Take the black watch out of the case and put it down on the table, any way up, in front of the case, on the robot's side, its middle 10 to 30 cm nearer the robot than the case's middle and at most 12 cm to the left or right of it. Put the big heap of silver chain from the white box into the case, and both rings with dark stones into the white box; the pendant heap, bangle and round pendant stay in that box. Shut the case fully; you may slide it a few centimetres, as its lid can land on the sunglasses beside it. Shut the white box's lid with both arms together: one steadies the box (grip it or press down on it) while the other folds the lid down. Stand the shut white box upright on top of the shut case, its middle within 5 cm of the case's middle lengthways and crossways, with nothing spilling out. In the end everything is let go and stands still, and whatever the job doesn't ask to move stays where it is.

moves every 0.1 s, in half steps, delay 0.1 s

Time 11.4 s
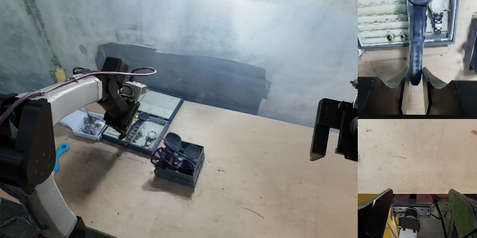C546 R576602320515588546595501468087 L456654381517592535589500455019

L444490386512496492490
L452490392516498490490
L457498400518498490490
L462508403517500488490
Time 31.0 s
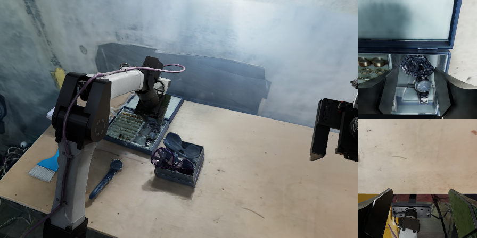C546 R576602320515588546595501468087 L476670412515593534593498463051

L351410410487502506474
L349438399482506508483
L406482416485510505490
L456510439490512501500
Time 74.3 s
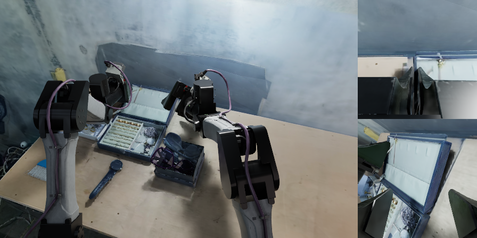C546 R495657419457533584578561517087 L451662452537515592593495464006

L499372498537504496500
L511392501533508497500
L523410500528510497500
L522410501528510497500
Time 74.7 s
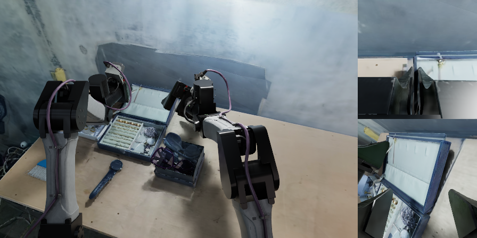C546 R495657419457533584578561517087 L451661452537514592593495463006

L520410502528508497500
L515410501528508497500
L515410501528508497500
L515410501528508497500
L515410501528506497500
L513410502528506497500
L511414502527506497500
L510416503525504498500
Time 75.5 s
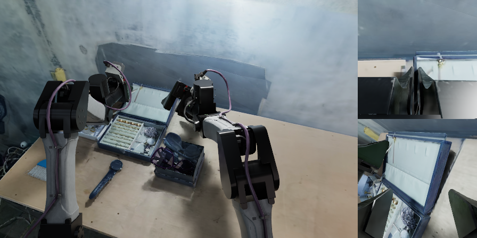C546 R495657419457533584578561517087 L452660452538512592592495462006

L509418501525504498500
L509418501525504498500
L509418501525504498500
L509418501525504500500
L507418502525504500500
L507422502523504499500
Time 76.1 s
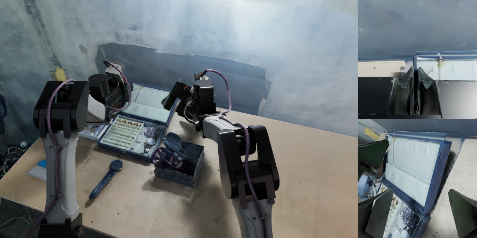C546 R495657419457533584578561517087 L452660452539512591592495461006

L505424502523502499500
L505424502523502499500
L505426502523502499500
L503426503521502499500
L503426503521502499500
L503428503521502499500
L503426503521502499500
L503428503521502499500
L503426503521500499500
L503426503521502499500
L503428503521500499500
L503428503521500499500
L500500500500500500500
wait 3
L500486500504500501500
L501478502506500500500
L501468502508500499500
L503460501513500500500
L503450501515500499500
L503442501517500500500
L503432503519500500500
L503422503523502500500
L503424503523502500500
L503424503523500500500
L503424503522500501500
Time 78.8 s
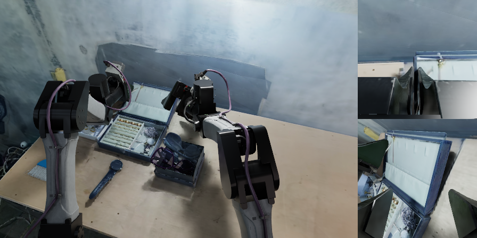C546 R495657420457533584578561517087 L453659452540510591592495460006

L503426503521500499500
L503426503521500499500
L503426503521500499500
L503426503521500499500
L503426503521500499500
L501430504521500499500
L497444503517500500500
L495468504511498501500
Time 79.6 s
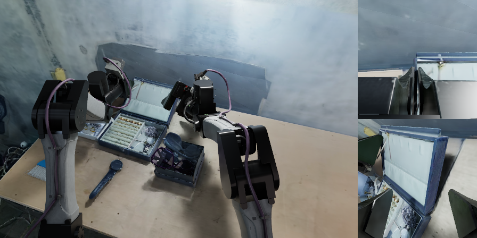C546 R495657420457533584578561517087 L454652452542505591591497459005

L491490503504496501500
L491496503
L491496503
L491496503
L491496503
L491496503
L491496503
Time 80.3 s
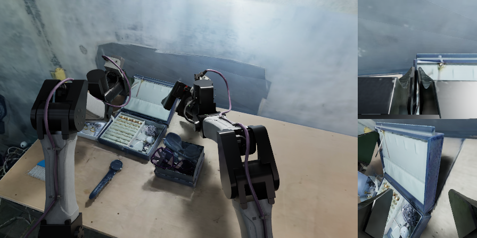C546 R495657420457533584578561517087 L455650452542503591591498458005

L492496503
L494498502
L494498502
L494498502
L494498502
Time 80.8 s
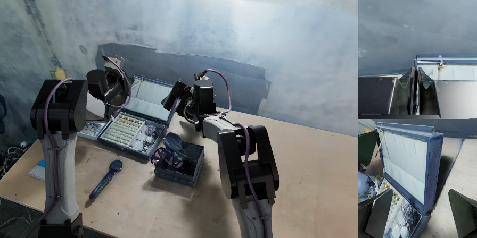C546 R495657420457533584578561517087 L455650452542502591591498458005

L496498501
L496498501
L497498503
L497498503
L496498501
L496498501
R487508513501498497500 L494498502501498502490
R473516526 L497498503
R462524536501496496500 L497498503
R460538533496496495500 L497498503
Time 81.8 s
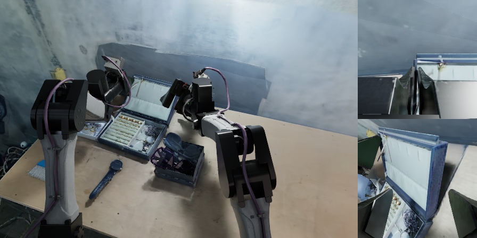C546 R493656423456530585577560519087 L455650452542502591591498458005

R466544531494498494500 L497498503
R476544529492500494500 L497498503
R478538533492500494500
R479538532492500494500
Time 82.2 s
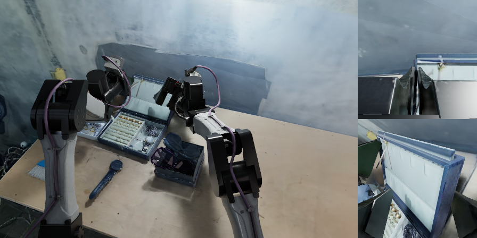C546 R487659430455529584577560521087 L454650452542502591591498458005

R487534517490500495500
R492534501490500495500
R495524485488500496500
R496510482492500494500
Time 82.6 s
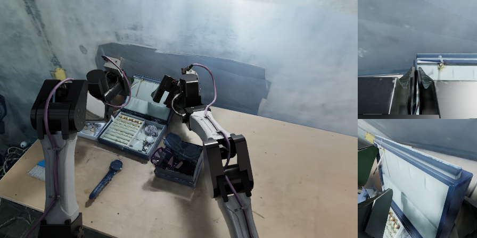C546 R484660434455529584577560521087 L454650452541502591591498459005

R497502480492500496500 L498500501501500502518
R495494474492500496500 L498500501501500502518
R497480480495500498500 L500500500500500500515
R494456487 L502514499
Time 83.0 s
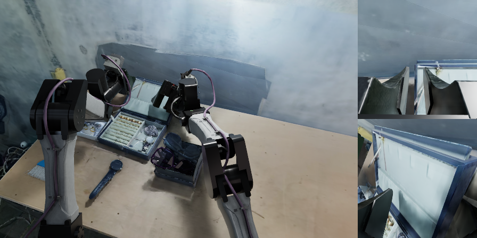C546 R484667432456535583579559517087 L454647453541499591591500459022

R488420489511490488500 L502528499491500499500
R485402488518480477500 L500534500489500498500
R482394483520474472500 L500536500489500498500
R477382482524470471500 L500536500489500498500
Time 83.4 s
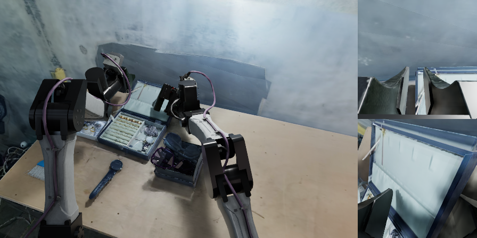C546 R485669430456539581582554518087 L454645453541497591591502459022

R473374477528466471500 L490536457479498501500
R469370472530462471500 L478536417468498507500
R466370463530458471500 L469542379459496510500
R462374458529456469500 L460550372455496511500
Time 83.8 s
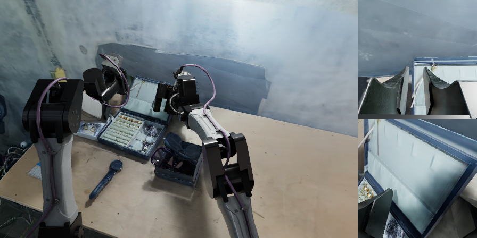C546 R485666428454542578587540529087 L453642445541501591591502459022

R459382448529454467500 L460578372449496511500
R458396440528452465500 L467606372443498511500
R461412431524452464500 L477622372440500510500
R462424426522452465500 L483622370441500507500
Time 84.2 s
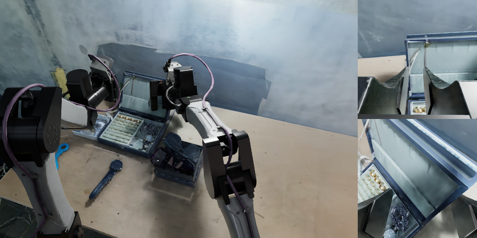C546 R482657424449544574586522547087 L447638428537512592592505462022

R461434423516458471500 L485620370443500507500
R458440421510462480500 L485618370445500506500
R458446419506466485500 L488606405453500504500
R455454418502468489500 L495596436460502499500
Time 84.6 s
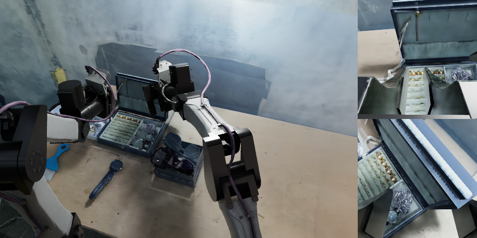C546 R480653416446548569581507559087 L445644411535526590592506462022

R456466416501470489500 L500588462465502497500
R459476417499472490500 L501584466467502496500
R462486420497474491500 L502582468469502496500
R468492424497476492500 L502580468468500494500
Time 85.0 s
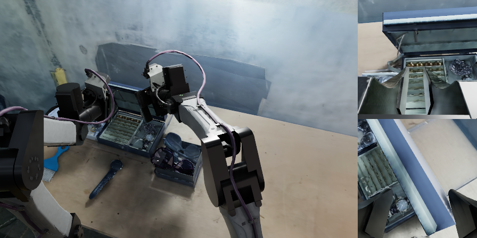C546 R476651408443551564575502566087 L444645409535529589592506462022

R480490435497480492500 L502578468468500494500
R488484445499484496500 L502578468468500494500
R490478457499486498500 L502574470471500495500
R489478462498488501500 L503572472473500495500
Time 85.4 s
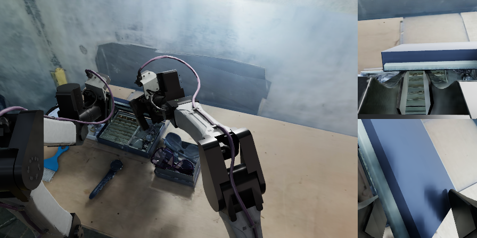C546 R473654402441554560571499570087 L444646408535531589592505462022

R488478464496490501500 L501570472473500495500
R488478466496490501500 L503570472473500495500
R488478466496490501500 L503570472473500495500
R488478466496490501500 L503570472473500495500
R488478466496490501500 L502570474473500495500
R488478466496490501500 L504570473473500495500
R490480470496490501500 L502564476475500496500
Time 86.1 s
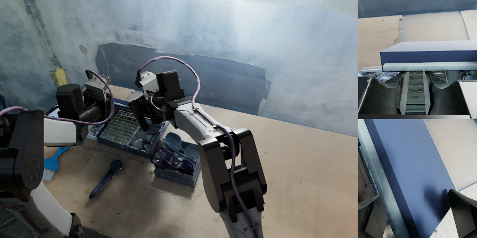C546 R473653401441554560570498571087 L444647408535532588592505462022

R492484477497492503500 L501560478477500495500
R497494486 L503558478479500494500
R502504493 L503558478479502494500
R505506496 L502556480479502494500
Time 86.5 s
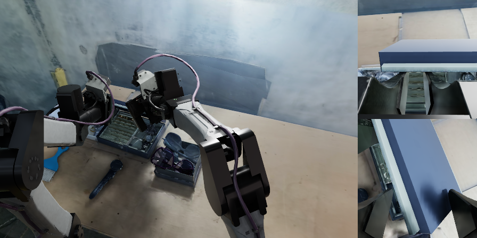C546 R471650398438554557568499574087 L444648407534533588592504462022

R505506496 L502554482479502494500
R505506496 L502554482479502494500
R506506498 L502552482479502494500
R506506498 L502552482481502494500
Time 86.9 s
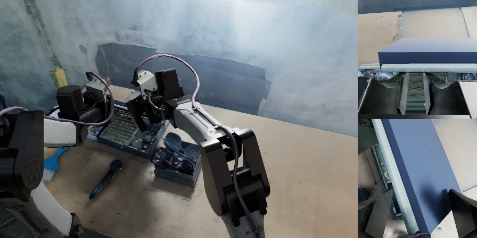C546 R471650397438554557567499574087 L444649407534534588593504462022

R506506498 L504552482482502496500
R506506498 L504552482482502496500
R506506498 L504552482481502494500
R506506498 L502552482482502496500
R506506498 L504552482482502496500
R506506498 L504552482482502496500
R504506499 L504550482481502494500
R504506501 L503550484482502496500
R504506501 L503550484482502496500
R504506501 L503550484482502496500
R500500500500500500500 L500500500500500500500
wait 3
R518486483
R536470469
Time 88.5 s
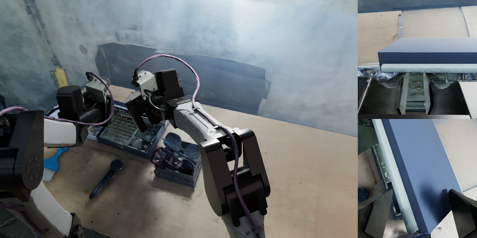C546 R471650397438554557567499574087 L444649407534534588593504462022

R553458458
R562450460
R580460481 L495514491496500499500
R593472500 L492524482493500498500
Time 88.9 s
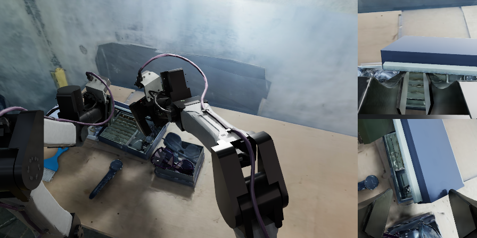C546 R476644389436554555566501575087 L444649407534534588592504462022

R598486515 L488536472490500497500
R598498515 L488544466488502496500
R594498514 L492542465488504496500
R591494513 L495538468490506495500
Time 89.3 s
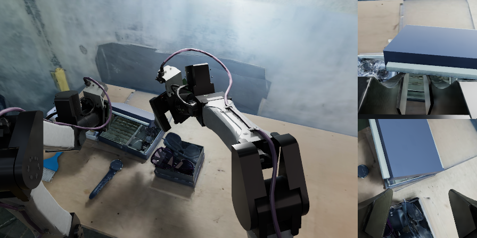C546 R491641390437554557568501574087 L441654403532538587593502464022

R562492508 L496538463492506496500
R534488507 L495536460494506496500
R512486504506496498500 L497532461497506497500
R504484505506498498500 L498522465501508497500
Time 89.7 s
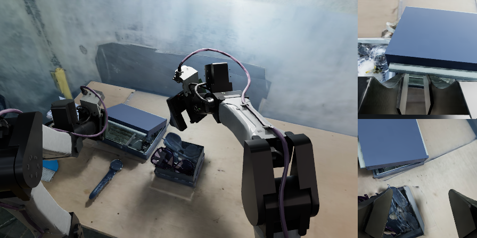C546 R501642391438555556568502573087 L438660398532542585594499465022

R504484507 L501514472504508499500
R504484507 L500508477506508498500
R504484507 L501508478506508498500
R504484507 L502506476505508496500
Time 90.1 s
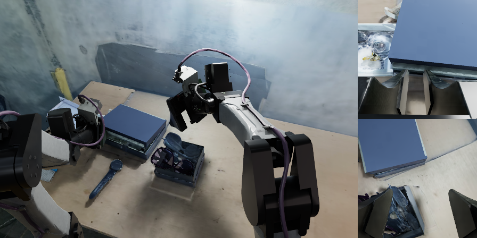C546 R501642391438555556567502574087 L436664393532543584594499465022

R504486507 L502508476505508496500
R504486507 L504510475503508497500
R504486507 L502508470503506497500
R504486507 L500506462501506497500
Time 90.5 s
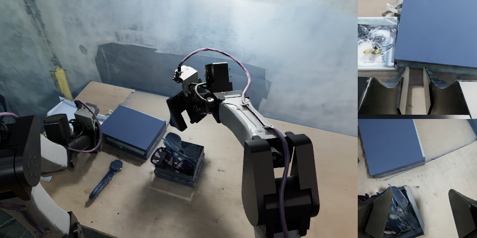C546 R501642391438555556567502574087 L435666390533541585593499465022

R505486509 L496502459501506497500
R504486507 L496498457501508497500
R504486507 L495486461489502499500
R505486509 L495474466477498501500
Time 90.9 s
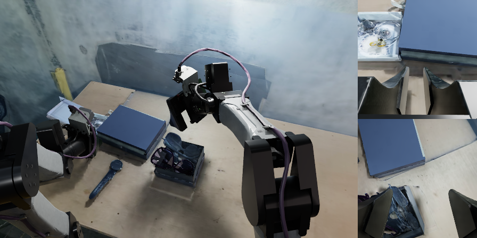C546 R501642391438555556567502574087 L432664386531539587594502466022

R504486507 L491454474461490503500
R505486509 L480446484449480505500
R505486509 L472468486437462501500
R504486507 L472502480430448494500
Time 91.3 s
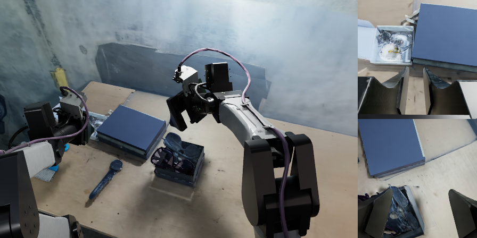C546 R501642391438555556567502574087 L428648388524543587596505471022

R504486507 L471538476431428484500
R505486509 L466552480435412478500
R505486509 L460556488443402475500
R505486509 L457548498452396476500
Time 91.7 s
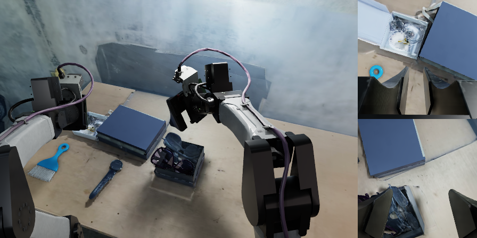C546 R501642391438555556567502574087 L425645390503562578600496500022

R504486507 L453538505459394478500
R505486509 L456534507461394479500
R504486507 L457534504461394479500
R504486507 L460534501460394482500
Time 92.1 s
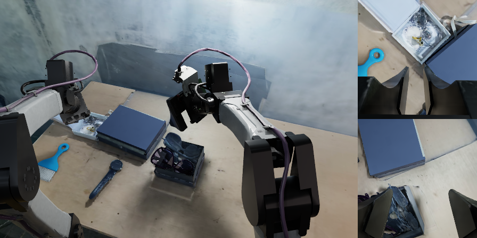C546 R501642391438555556567502574087 L418647396477575562588489546022

R504486507 L463540491458394483500
R504486507 L469544483456396483500
R504486507 L476560472459410486500
R504486507 L478570465463426490500
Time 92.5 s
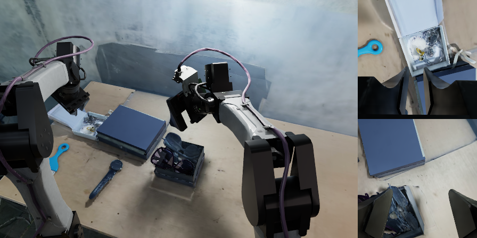C546 R501642391437555556567501574087 L413649404462584538556488582022

R504490507 L484586453466450495500
R504490507 L489592455472468499500
R504492507 L490578459479480501500
R504492507 L490572459480486503500
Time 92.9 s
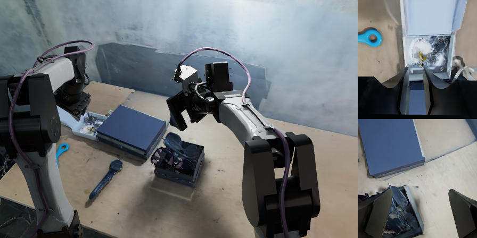C546 R501642391437554556567501574087 L412657403459588523537493592022

R504492507 L491556467482490502500
R504492507 L489544474484492503500
R504492507 L491538474484492503500
R503492508 L490538470482492504500
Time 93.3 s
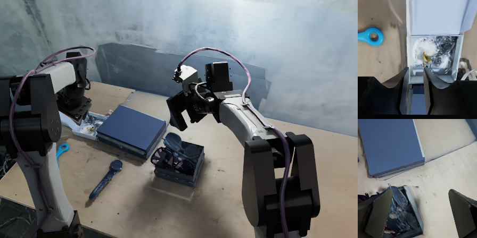C546 R501642391437554556567501574087 L412660402459589522536493593022

R502492506 L491540467482492502500
R502494506 L491538467482492502500
R501498504 L491538467482492502500
L491540467482492502500
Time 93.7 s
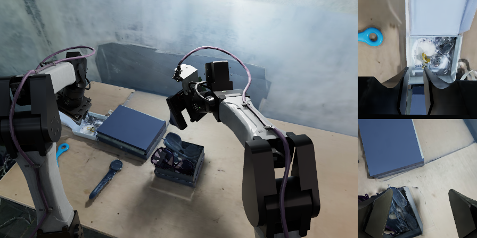C546 R501641391437554556567500574087 L412660402459589522535493593022

L491540467482492502500
L492538469482492502500
L491538467482492502500
L491538467482494502500
L493540467480494503500
L493540468480494503500
R503504501 L493538468480494503500
L493538467482494502500
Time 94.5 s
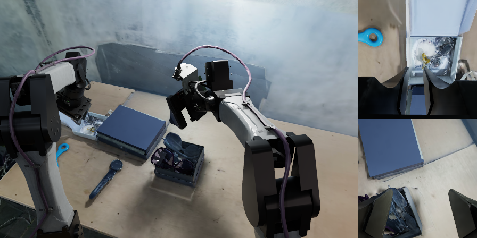C546 R501640392437554557567500574087 L412660402459589522535493593022

L493536468482494502500
L493536468482494502500
L493536468482494502500
L493536468482494502500
L493536468482494502500
L493534468482494504500
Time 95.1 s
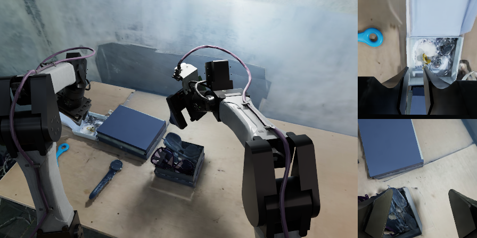C546 R501640392437554557567500574087 L412661402459589521535494594022

L495524472486494503500
L497512478490496501500
L497504484492498501500
L499504485494498500500
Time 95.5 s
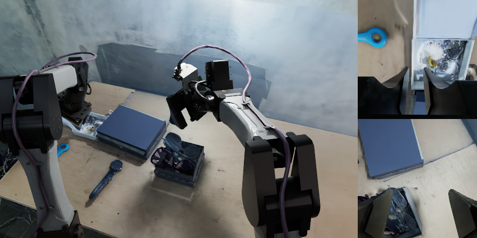C546 R501640392437554557567500574087 L411665400458589517533497594022

L499504485494498500500
L499504485494500500500
L499504485494500500500
L499504485494500500500
L497502486494500500500
L500502487494500502500
L500502487494500500500
L500502487494500500500
L500502487494500500500
L500502487494500500500
L500502487494500500500
L501502489
L499502492
L499500496
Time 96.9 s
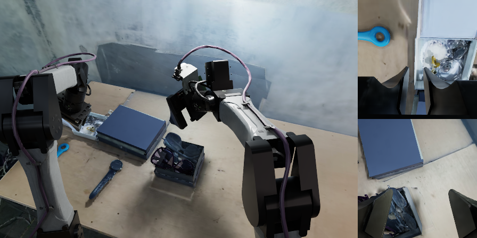C546 R501640392438554557567499574087 L411665399458589515533499595022

L499500498
hold
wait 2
L499522498
L499542496
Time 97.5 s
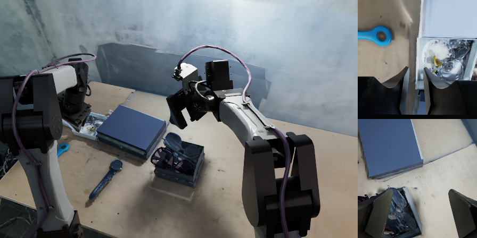C546 R501640392438554557567499574087 L411665398458590514532500595022

L497554499
L498556505
L497540516507502502500
L498544518509502501500
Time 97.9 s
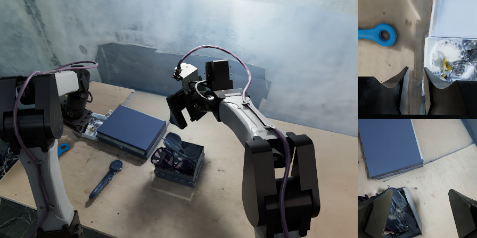C546 R501640392438554557567499574087 L411670396458590511532504595022

L498542518507502502500
L498542518507502502500
L498542518507502502500
L498542518506500500500
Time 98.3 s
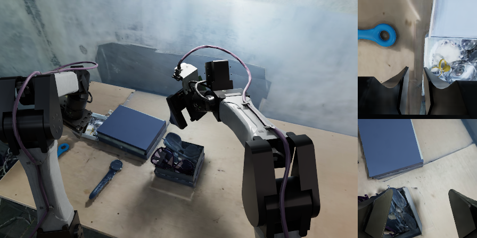C546 R501640392438554557567499574087 L411670396458590512533503595022

L498542518
L498542518
L498542518
L498542518
L498542518
L498542518
L498542518
L498542518
L498542518
L498542518
L498542518
L498542518
L498542518
L500500500500500500500
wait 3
L498486505
L498468507
L493466522504500501500
L487468536509502501500
